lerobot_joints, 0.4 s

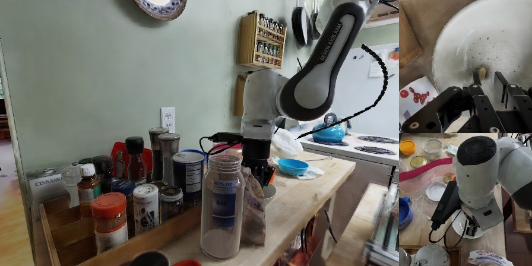R joints 14 10 27 -146 7 157 -132, 328 321 33, -8 11 -99, -25 -97 -8, 23. Camera 64 763 315, 73 -65 -20, -67 -75 2
{"j1.pos": 14.3, "j2.pos": 10.3, "j3.pos": 27.1, "j4.pos": -146.1, "j5.pos": 7.4, "j6.pos": 156.8, "j7.pos": -132.2, "grip.pos": 27}

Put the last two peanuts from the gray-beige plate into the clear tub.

{"j1.pos": 13.7, "j2.pos": 13.1, "j3.pos": 26.9, "j4.pos": -144.6, "j5.pos": 7.2, "j6.pos": 157.4, "j7.pos": -134.1, "grip.pos": 27}
